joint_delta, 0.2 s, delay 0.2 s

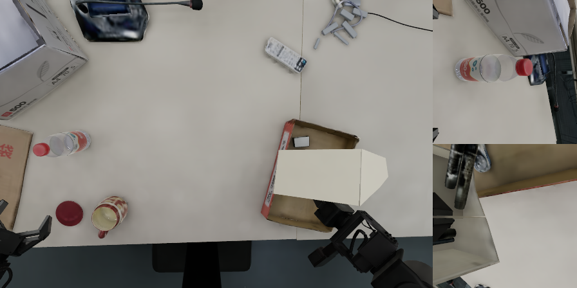R joints -35 -108 67 -140 41 -7 16, 304 -279 198, 48 40 -78, 27 79 56, 3. L joints 48 18 55 -138 21 39 -52, 251 441 200, 74 -28 -61, -36 -93 -1, 107. Camera 498 -3 877, -13 -4 -99, 2 -100 4

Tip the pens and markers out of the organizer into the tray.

R566459598411817676477497
